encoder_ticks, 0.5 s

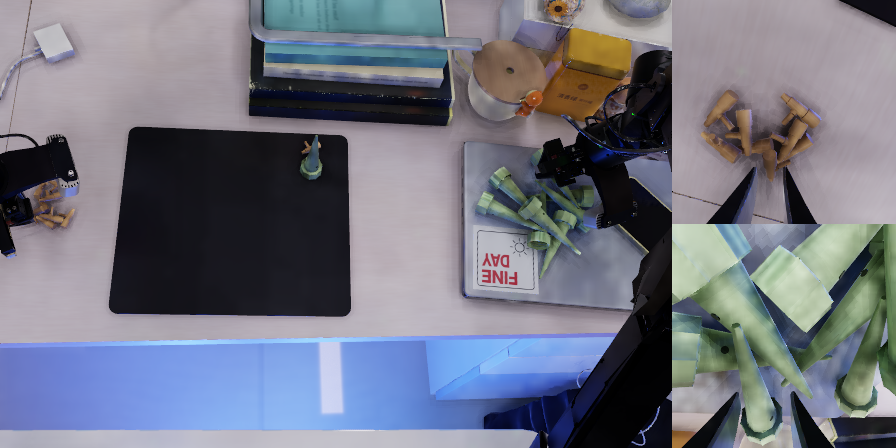R joints -20 122 99 -61 -18 140, 426 -389 44, 14 26 -96, -39 90 19, 33. L joints 5 107 70 -48 10 73, 347 303 15, 6 -17 -98, -93 -37 1, 18. Camera 1 4 849, 38 -11 -92, -1 -99 11
1823,3441,3169,1354,1845,3637,33,2107,3268,2848,1505,2159,2877,18

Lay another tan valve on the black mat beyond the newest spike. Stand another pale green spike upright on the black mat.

1823,3441,3166,1359,1844,3636,6,2107,3278,2842,1524,2153,2870,0
